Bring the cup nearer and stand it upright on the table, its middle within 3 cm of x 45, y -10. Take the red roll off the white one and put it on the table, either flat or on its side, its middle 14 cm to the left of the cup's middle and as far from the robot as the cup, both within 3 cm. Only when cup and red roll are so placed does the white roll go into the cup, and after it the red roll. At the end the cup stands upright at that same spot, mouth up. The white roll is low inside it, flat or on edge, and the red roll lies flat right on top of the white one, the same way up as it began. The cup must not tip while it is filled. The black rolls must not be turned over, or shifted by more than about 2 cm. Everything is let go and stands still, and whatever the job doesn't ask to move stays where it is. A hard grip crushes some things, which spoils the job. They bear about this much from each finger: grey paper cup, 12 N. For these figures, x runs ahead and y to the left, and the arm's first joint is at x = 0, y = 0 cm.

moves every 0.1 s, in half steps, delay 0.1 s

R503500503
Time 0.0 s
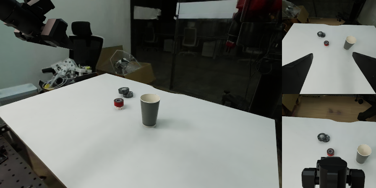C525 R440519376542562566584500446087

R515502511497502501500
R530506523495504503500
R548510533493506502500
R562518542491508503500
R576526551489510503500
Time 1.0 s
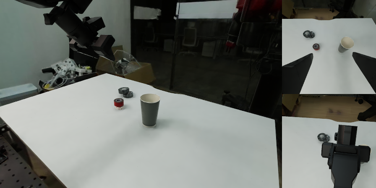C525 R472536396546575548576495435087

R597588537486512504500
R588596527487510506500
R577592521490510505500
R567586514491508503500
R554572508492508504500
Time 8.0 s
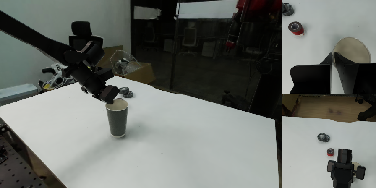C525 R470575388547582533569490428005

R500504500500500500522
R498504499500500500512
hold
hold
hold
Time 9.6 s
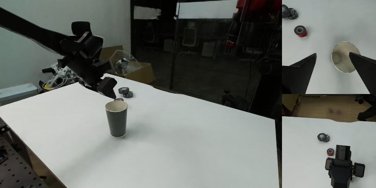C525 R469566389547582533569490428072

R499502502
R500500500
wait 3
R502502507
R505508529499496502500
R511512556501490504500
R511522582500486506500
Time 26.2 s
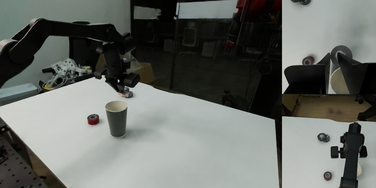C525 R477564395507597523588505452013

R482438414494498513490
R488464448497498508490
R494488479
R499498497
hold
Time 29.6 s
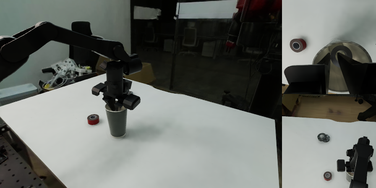C525 R474584384495599514587511452013

R499520502
R502512501499500502514
R500504500499500502508
R500500500500500500506
R500500500500500500494
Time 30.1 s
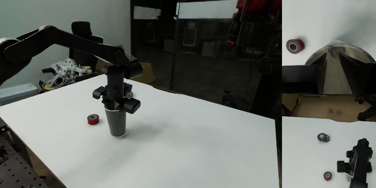C525 R474587384494599514587512452014

R500500500500500500505
hold
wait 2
R500490500
R500478500
R500472500
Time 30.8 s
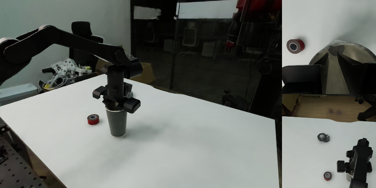C525 R475585384494599513587512452019

R499472497
R498472499
R500470500
R500470500
R497472501
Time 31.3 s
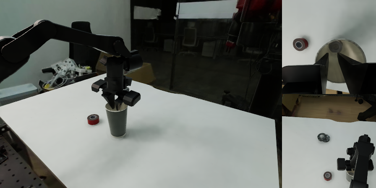C525 R474578384494599514587512452019

R494474504500500500507
R492474506500500500507
R487476508500500500505
R485478508
R484478509
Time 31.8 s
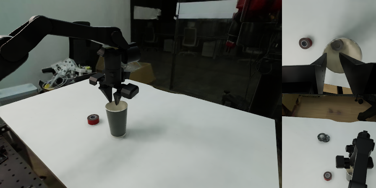C525 R472572385494599514587512452027

R484478509
R484478509
R484480509
R486478510
R484478509
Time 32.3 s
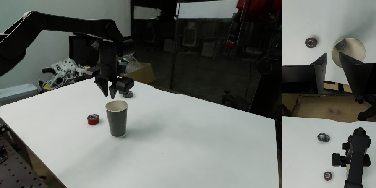C525 R468566388494599514587512452027

R492486504
R497496501
hold
hold
hold
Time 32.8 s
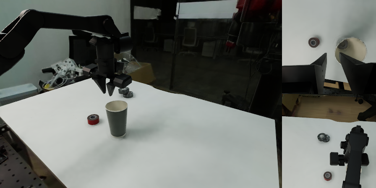C525 R467565388494599514587512452027

hold
R487514513498500499500
R456554544492496497500
R411598572485494495500
R379624578482492492500
R379618559484492491500
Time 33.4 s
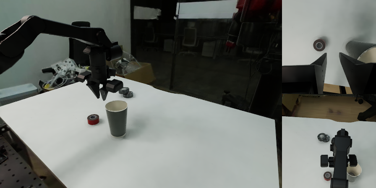C525 R451581400497600505589505455027

R415580533490494492500
R466532512
R497506501
R503500499
hold
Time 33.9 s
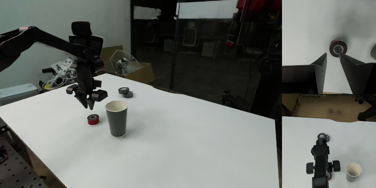C525 R441591404500600501590500457027

hold
hold
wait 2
R501510498
R501518498
R501524498
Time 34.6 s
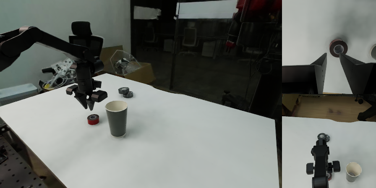C525 R441592404501600501590500457027

R501526498
R501524498
R501524498
R501518498
R501516498
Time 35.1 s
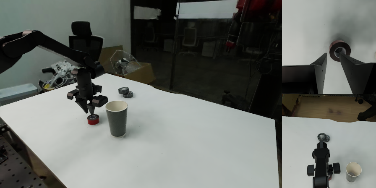C525 R441598403501600501590500457027

R500514500
R500516500
R500516500
R500514500
R500512500
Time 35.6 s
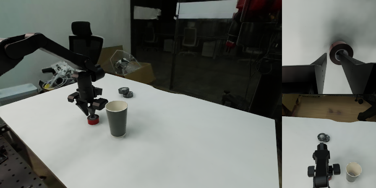C525 R441601403501600501590500457027

R501506498500502500479
R501504498500502500479
R500502500500500500491
R500502500500500500493
R500500500500500500493
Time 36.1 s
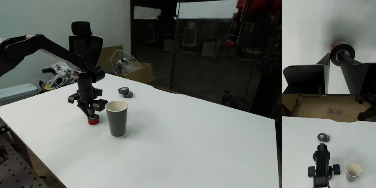C525 R441602403501600501590500457014

R501502498500500500493
R500492500
R498480499
R500474500
R501472503
R501484503
R502494501
hold
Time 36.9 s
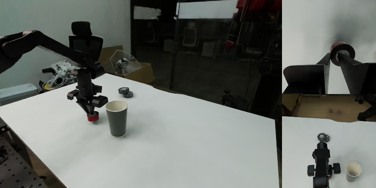C525 R441597403501600501590500457014

hold
R506482502
R521440501502500501490
R537390497506500502490
R542356482508500503490
R537348470510500501490
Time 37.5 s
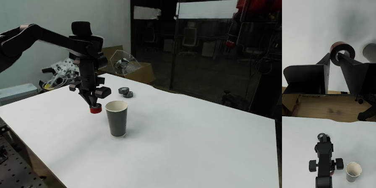C525 R447579402500600504590502456014

R526368466508500501490
R513414473
R504464487
R501492498
hold
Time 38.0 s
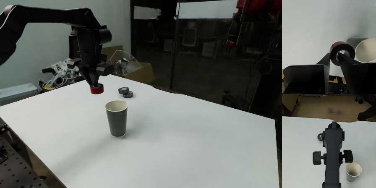C525 R451560397500600507590503456014

hold
hold
R528502484503498503490
R590506446511498510490
R638508409519498513490
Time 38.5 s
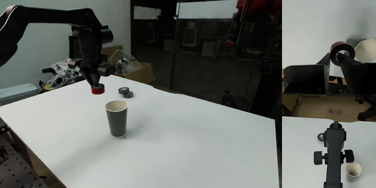C525 R458561393496599510590508457014

R620506411518498510490
R554502457509498503490
R508500494
R496502505
hold
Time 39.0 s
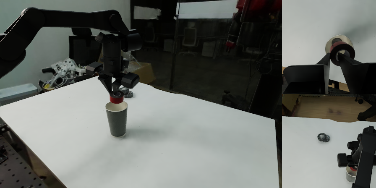C525 R473562383492598518590515460014

hold
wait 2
R500512500497500501490
R501524498497500503490
R500530500496500505490
R502528501496500505490
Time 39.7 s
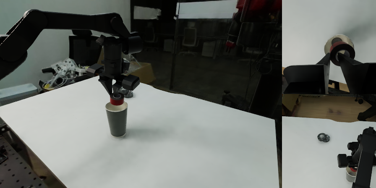C525 R473565382490598516590516459014

R499528502496500505490
R499528502496500505490
R500528500494500504490
R500530500494500504490
R500528500496500505490
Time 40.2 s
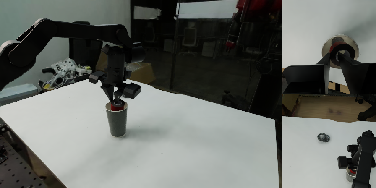C525 R473572382486598512589518458014

R500528500496500505490
R500528500497500503490
R500528500497500503490
R500530500
R500530500
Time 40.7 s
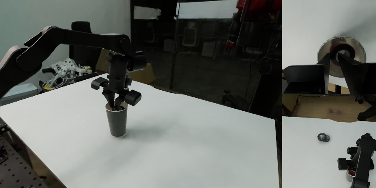C525 R473579382483598510589519458014

R500530500
R500526500
R500524500
R500522500
R500512500498500499514
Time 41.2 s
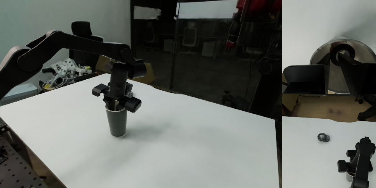C525 R473585382483598510589519458014

R500504500497500501508
R500498500500500500506
R500500500500500500494
R498502499500500500505
hold
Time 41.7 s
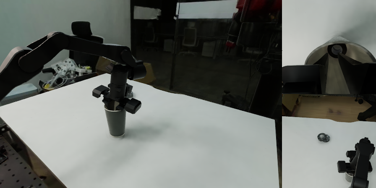C525 R473586383483598509589519458020

hold
hold
R500488500
R500476500
R502468501503500499500
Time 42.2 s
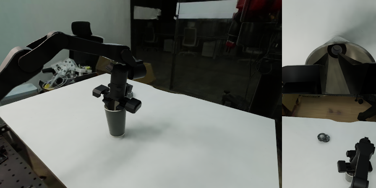C525 R473584383484598510589519458020

R500470500
R498472499503500499500
R500470500
R498472499501500498500
R502470501
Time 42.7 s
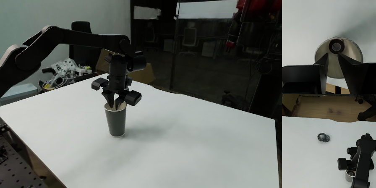C525 R473576383485598511589519458020

R501472498503500497500
R500470500
R498474499503500497540
R500470500506500496540
R500484500503500497540
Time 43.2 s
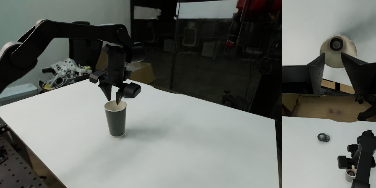C525 R473569382487598513589517458056

R500496500501500498529
R500500500500500500516
hold
hold
hold
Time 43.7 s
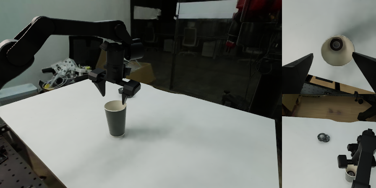C525 R473568383488598514589517459086

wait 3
R499494497501502498500
R497480495501510490500
R495460490502522482500
R495444484506530477500
R489438475509534473500
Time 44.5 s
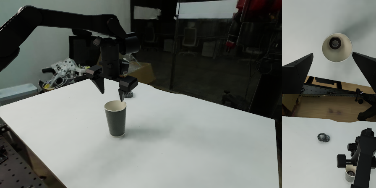C525 R472561380500599516585508448086

R487442470511536474500
R483450469512534477500
R485462474511528480500
R491476484508518488500
R496490492504508495500
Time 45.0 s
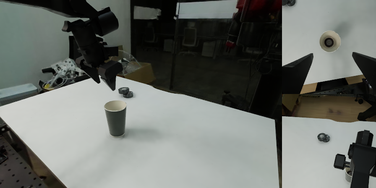C525 R469550374523595522569499428086

hold
hold
hold
hold
hold
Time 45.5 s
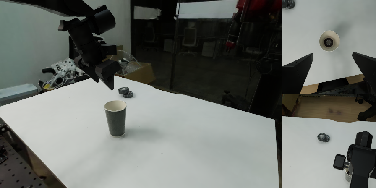C525 R468550374524595522569500428086

hold
hold
hold
hold
hold
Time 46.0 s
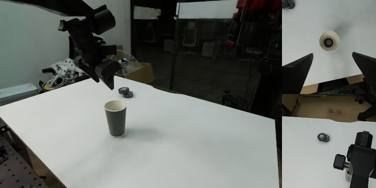C525 R468550374524595522569500428086

hold
hold
hold
hold
hold
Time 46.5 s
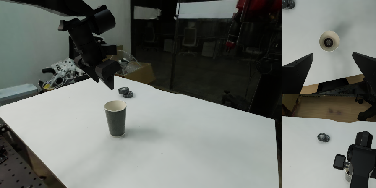C525 R468550374524595522569500428086

done
